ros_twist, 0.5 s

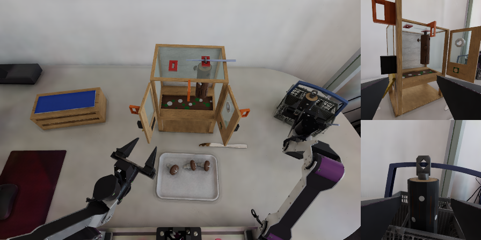R 494 -571 160, 83 -56 -1, -55 -83 11, 76. L 286 113 223, 89 -46 5, -46 -89 1, 76. Camera 5 1 848, 52 -1 -85, -1 -100 1

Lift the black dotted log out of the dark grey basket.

right_twist: {linear: {x: 0.034, y: -0.021, z: 0.001}, angular: {x: -0.01, y: 0.00, z: -0.02}}
right_gripper: {position: 0.077}
left_twist: {linear: {x: 0.000, y: 0.001, z: -0.001}, angular: {x: 0.01, y: 0.00, z: -0.01}}
left_gripper: {position: 0.077}
